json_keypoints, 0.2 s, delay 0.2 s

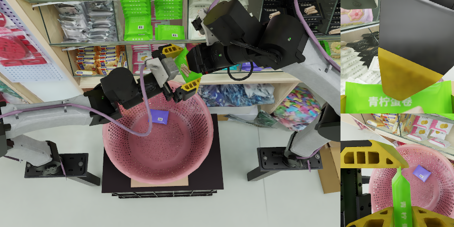R 185 -61 369, 30 56 -77, 44 -80 -41, 14. L 181 -48 350, 43 -90 7, -89 -44 -13, 83. Camera -173 -3 979, 34 1 -94, -3 -100 -2
{"right": {"points": [148.4, -128.2, 461.5, 177.4, -47.6, 375.8, 192.2, -74.8, 361.9]}, "left": {"points": [129.1, 60.1, 341.8, 135.2, -70.4, 343.4, 227.2, -25.0, 356.7]}}

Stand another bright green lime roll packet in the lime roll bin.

{"right": {"points": [148.9, -124.2, 460.9, 176.6, -42.6, 375.8, 191.4, -68.5, 362.1]}, "left": {"points": [128.8, 59.7, 344.2, 127.7, -73.2, 346.2, 230.2, -24.5, 361.4]}}
